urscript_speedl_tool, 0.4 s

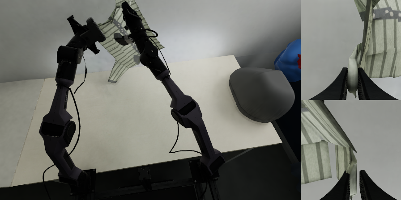R -104 391 664, -42 -39 82, -24 -83 -51, 12. L -265 468 641, 8 21 97, 42 88 -23, 11. Camera 968, -1 86 51, 100 2 0

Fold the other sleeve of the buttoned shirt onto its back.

speedl(in_tool([-0.001, -0.002, 0.002, 0.00, 0.01, 0.01]), a=5) # right
rq_move(255) # right
speedl(in_tool([-0.001, 0.001, 0.002, 0.00, 0.00, 0.00]), a=5) # left
rq_move(255) # left
